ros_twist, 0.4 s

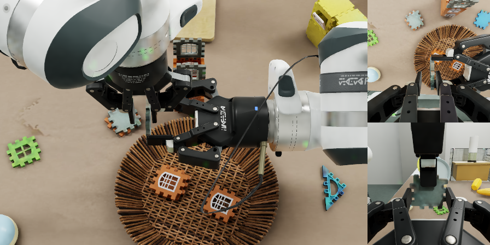R 389 61 186, -5 100 0, 100 5 0, 54. L 387 74 214, 1 0 -100, 6 -100 0, 28. Camera -7 2 867, 50 2 -86, 4 -100 0

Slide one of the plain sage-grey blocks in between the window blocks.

right_twist: {linear: {x: 0.000, y: 0.000, z: 0.000}, angular: {x: 0.00, y: 0.00, z: 0.00}}
right_gripper: {position: 0.014}
left_twist: {linear: {x: 0.000, y: 0.002, z: 0.000}, angular: {x: 0.01, y: 0.01, z: -0.01}}
left_gripper: {position: 0.000}
